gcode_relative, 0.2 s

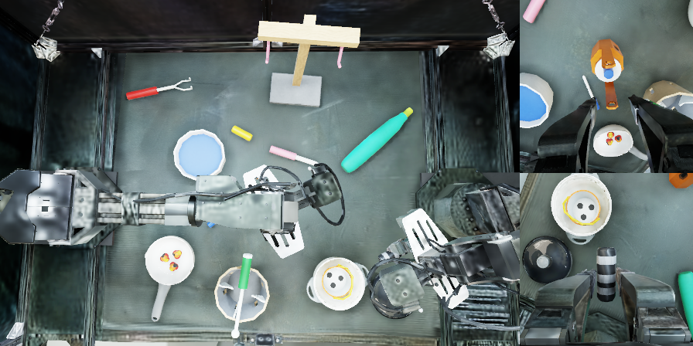R -82 -240 214, -13 28 -95, 90 43 0, 19. L -8 -4 196, -1 0 -100, -90 -43 0, 32. Camera -3 -5 843, 11 3 -99, 1 -100 -3

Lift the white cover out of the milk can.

T1 G91 G1 X0.0 Y0.0 Z0.0 A0.0 B0.0 C0.0 S0.0
T2 G91 G1 X-1.5 Y0.9 Z-18.9 A0.3 B0.1 C0.0 S39.8
